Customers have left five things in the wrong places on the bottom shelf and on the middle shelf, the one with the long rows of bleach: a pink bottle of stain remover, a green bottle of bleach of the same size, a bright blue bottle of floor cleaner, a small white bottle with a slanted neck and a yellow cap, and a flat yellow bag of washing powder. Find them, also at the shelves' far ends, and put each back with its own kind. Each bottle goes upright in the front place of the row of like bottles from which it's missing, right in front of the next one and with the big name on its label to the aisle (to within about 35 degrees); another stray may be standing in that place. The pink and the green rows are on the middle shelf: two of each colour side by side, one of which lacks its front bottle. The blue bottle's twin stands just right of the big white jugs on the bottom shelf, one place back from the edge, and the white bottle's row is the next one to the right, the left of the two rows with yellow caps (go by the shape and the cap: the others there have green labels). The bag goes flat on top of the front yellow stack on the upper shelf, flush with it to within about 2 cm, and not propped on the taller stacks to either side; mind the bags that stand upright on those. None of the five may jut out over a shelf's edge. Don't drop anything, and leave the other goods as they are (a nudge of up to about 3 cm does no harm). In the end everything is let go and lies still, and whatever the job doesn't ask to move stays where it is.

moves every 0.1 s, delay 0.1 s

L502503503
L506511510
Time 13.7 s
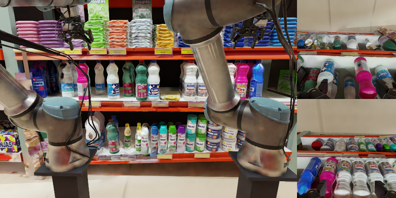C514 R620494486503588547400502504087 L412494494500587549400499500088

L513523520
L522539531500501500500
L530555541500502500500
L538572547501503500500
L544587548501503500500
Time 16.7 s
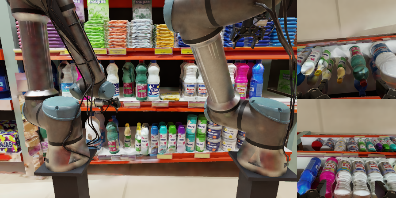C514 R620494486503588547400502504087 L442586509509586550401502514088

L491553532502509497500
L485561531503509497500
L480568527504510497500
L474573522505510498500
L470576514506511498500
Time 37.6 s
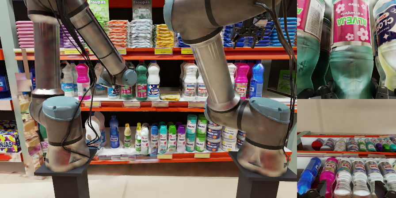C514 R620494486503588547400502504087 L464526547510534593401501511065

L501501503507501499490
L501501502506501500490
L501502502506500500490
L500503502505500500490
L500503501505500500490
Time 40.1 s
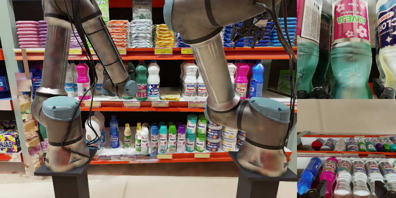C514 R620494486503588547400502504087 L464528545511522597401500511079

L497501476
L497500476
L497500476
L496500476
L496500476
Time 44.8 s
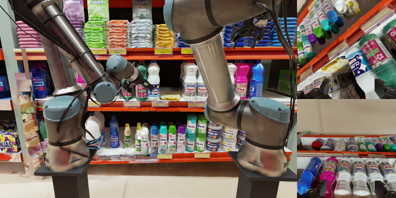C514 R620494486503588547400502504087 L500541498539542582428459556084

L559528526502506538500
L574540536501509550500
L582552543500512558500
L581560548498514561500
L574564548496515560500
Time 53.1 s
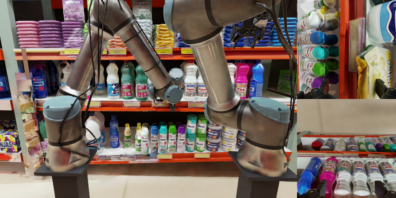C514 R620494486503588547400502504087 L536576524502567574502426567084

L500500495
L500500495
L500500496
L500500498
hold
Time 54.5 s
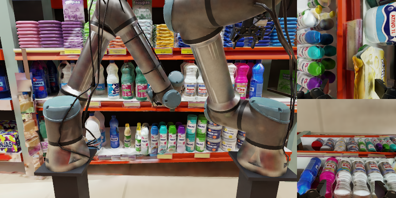C514 R620494486503588547400502504087 L536574523504556583503417556084

L498489504530504498487
L497489504530504498485
L496489504530503497487
L496490504530503497483
L496490504530503496485
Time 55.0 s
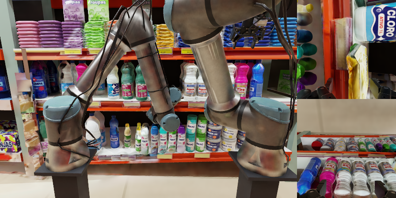C514 R620494486503588547400502504087 L536570525510527596503404527065

L495492504526503496486
L494495503522502497487
L494497502516501498460
L495499502512500498460
L497499501507500499460
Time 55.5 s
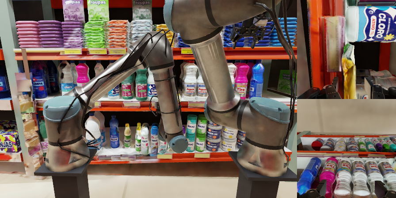C514 R620494486503588547400502504087 L536568525513504599501400504051

L498500501504500499460
L498500501502500500462
L499500501501500500476
L499500501501500500484
L499500501500500500485
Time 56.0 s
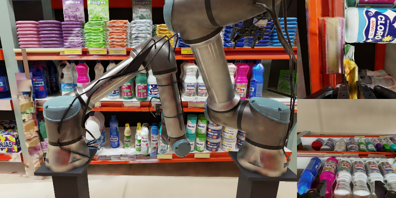C514 R620494486503588547400502504087 L535568525513500599500400500015

L500500501500500500485
hold
hold
hold
L500496498
L500492496
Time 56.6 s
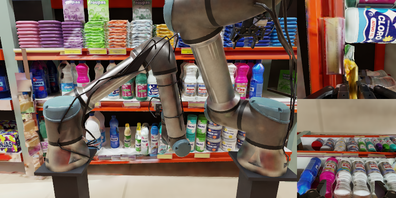C514 R620494486503588547400502504087 L535568526513500599500400500015

L500487493
L500483491
L500481488499500500490
L499481486498500500490
L499482484497500500490
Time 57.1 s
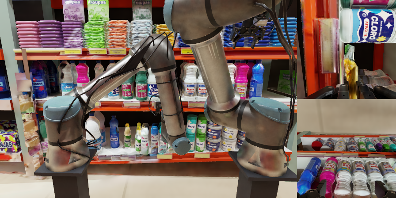C514 R620494486503588547400502504087 L535564524513501599501400500015

L499483482496500500490
L499484480495500500490
L499485479494500500490
L499485479494500501490
L499486479494500501490
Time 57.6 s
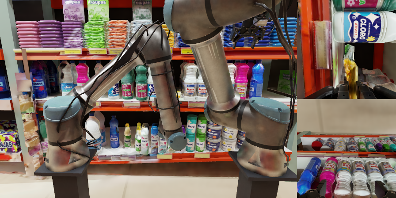C514 R620494486503588547400502504087 L535560518513506599501400506015

L499486478494500501490
L499487478494500501490
L499487478494500501490
L499487478494500501490
L499487478494499500490
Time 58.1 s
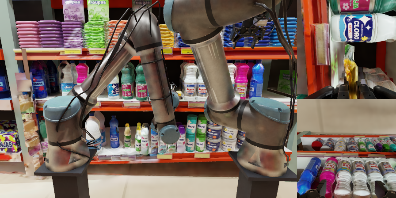C514 R620494486503588547400502504087 L535556512513512598502401512015

L498487478494499500490
L498488478495500500490
L498488478495500501490
L498488478495500501490
L498488477495500501490
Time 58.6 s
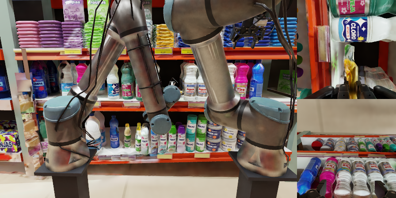C514 R620494486503588547400502504087 L535553505513519597503402518015

L498488477495500501490
L498488477495500501490
L499489477494500501490
L499489477494500501490
L499490478495500500490
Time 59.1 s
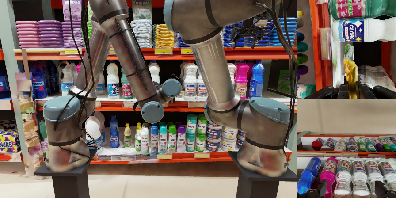C514 R620494486503588547400502504087 L535549499513524596504403524015

L498490479495500500490
L498492483496500500490
L499492484496500500490
L499493485497500501490
L499493485497500501490
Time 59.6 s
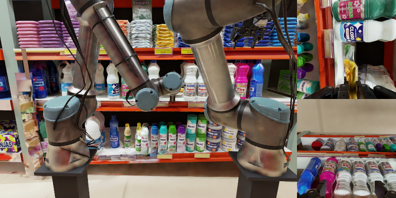C514 R620494486503588547400502504087 L534547493512529595504404529015

L500494488
L500494489
L501494490498500500490
L501494490
L501494490498500500490
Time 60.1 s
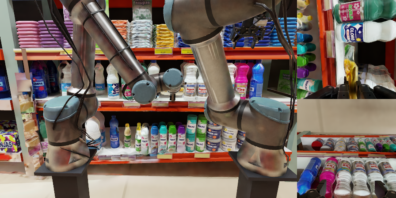C514 R620494486503588547400502504087 L534546490512531594505405531015

L501494491
L500492489498499500490
L500489486497498500490
L499487486497498500490
L499486486498497500490
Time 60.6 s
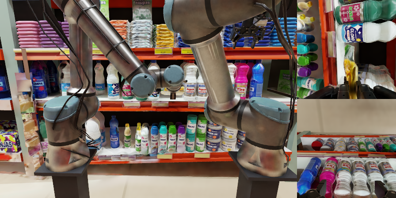C514 R620494486503588547400502504087 L534544487511534593505406534015

L499489490
L500492493
L501495496
L501497498
L501498498
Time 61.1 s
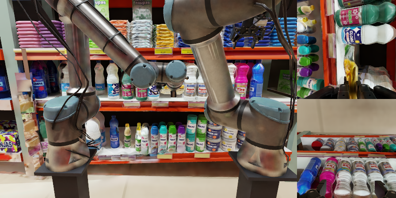C514 R620494486503588547400502504087 L533542484508535593504406535015

L501498499
L501498499
hold
L502485500499501500490
L503449501498503500490
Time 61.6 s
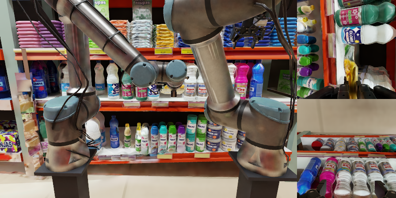C514 R620494486503588547400502504087 L534541484509535593504406535015

L498402503497505500490
L486360506496508500490
L484379506497507500490
L471373508497507501490
L468395507498506501490
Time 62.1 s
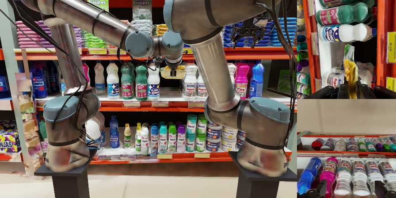C514 R620494486503588547400502504087 L532510485515538591506407537015

L473424506499504501490
L480451504
L488474503
L494488502
L497495501
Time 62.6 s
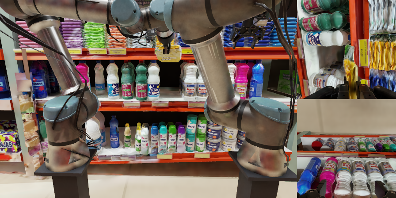C514 R620494486503588547400502504087 L526491486518539591508408538015

L498499501
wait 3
L501499500
L503493499
L506484499499499500490
L509472498499498500490
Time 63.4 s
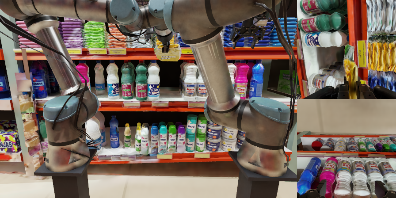C514 R620494486503588547400502504087 L525490486517539591508408538015

L512460498499497500490
L512448497500496500490
L512439497500495500490
L509431497500494500490
L506425497500494500490
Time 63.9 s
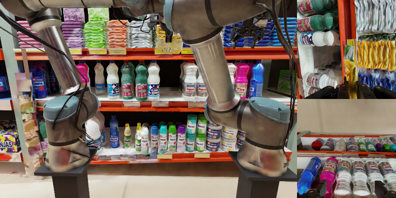C514 R620494486503588547400502504087 L529476486514540591507408539015

L502422497501493500490
L497420498501493499490
L493421498501494499490
L489425499501494499490
L486430499502495500490
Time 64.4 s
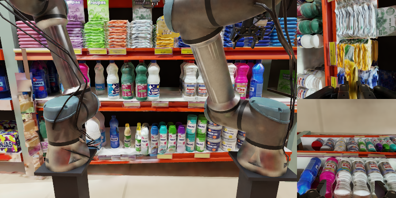C514 R620494486503588547400502504087 L528452485507539592503408539015

L484437500502495500490
L484446500502496500490
L486456500501497500490
L489468500
L493480500
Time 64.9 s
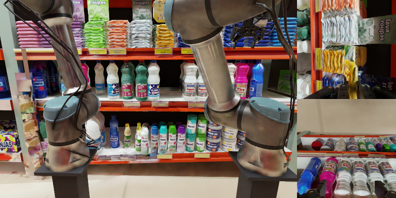C514 R620494486503588547400502504087 L523435485503538593502407538015

L497489499
L499495499
L501498499
hold
hold
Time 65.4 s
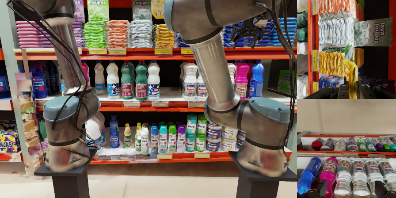C514 R620494486503588547400502504087 L522432485503538593501407538015

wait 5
L500500504
L501501507501499500490
L501502513
L502502517502499500490
L502504520503500500490
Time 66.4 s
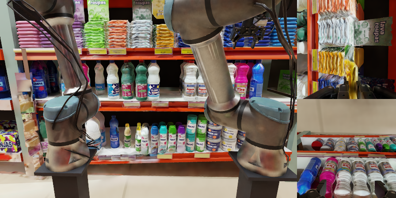C514 R620494486503588547400502504087 L523433487503537593501407537015

L502504522504500500490
L501506523505500500490
L500506524506500500490
L500507523506500500490
L499508523506500500490
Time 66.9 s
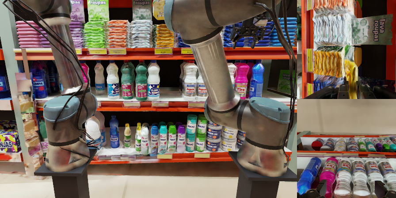C514 R620494486503588547400502504087 L524434493503533594501406533015

L499508523507500500490
L499508523507500500490
L499508523507500500490
L498508523507499500490
L498508523507499499490
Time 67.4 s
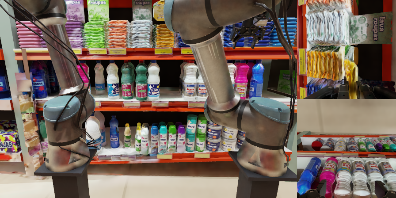C514 R620494486503588547400502504087 L525437500503526596501404526015

L498508523507499499490
L498509523507500499490
L499510523507500500490
L499510523507500500490
L499510522507500500490
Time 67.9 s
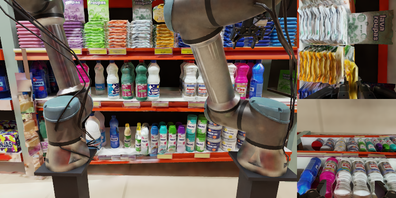C514 R620494486503588547400502504087 L525440507503519598500402519015

L498510522507499500490
L498511522506499500490
L498511522506499500490
L498511522506499500490
L499511522506500500490
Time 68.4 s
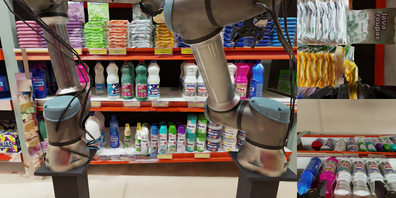C514 R620494486503588547400502504087 L525443513503513599500401513015

L499510521506500500490
L499509517505500500490
L499508516505500500490
L499508515505500500490
L499507514504500500490
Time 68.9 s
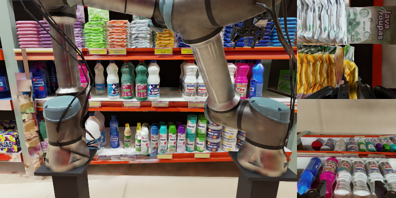C514 R620494486503588547400502504087 L525445519503507600500400507015

L499506511503500500490
L499505510503500500490
L500505509
L500506509503500500490
L500506509
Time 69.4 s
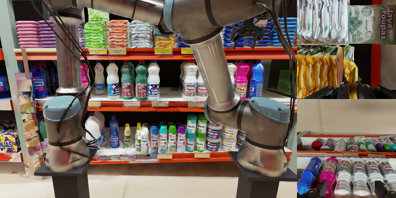C514 R620494486503588547400502504087 L525447522503504600500400504015

L500505507
L500505506
L500505506
L500505505501500500490
L500505505
